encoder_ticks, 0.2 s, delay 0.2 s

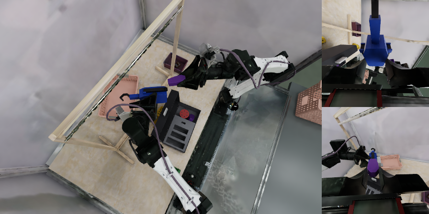R joints 42 60 75 -14 11 15, 274 -86 438, 85 52 3, 51 -82 -26, 34. L joints -22 91 91 -21 41 -78, 344 13 364, 40 -88 -26, 14 -22 97, 62. Camera 206 209 1007, 14 -27 -95, -89 -46 0
2525,2729,2906,1890,2168,2217,34,1794,3082,3081,1810,2519,1158,62

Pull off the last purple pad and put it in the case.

2543,2693,2879,1867,2183,2226,0,1793,3083,3080,1804,2517,1164,22
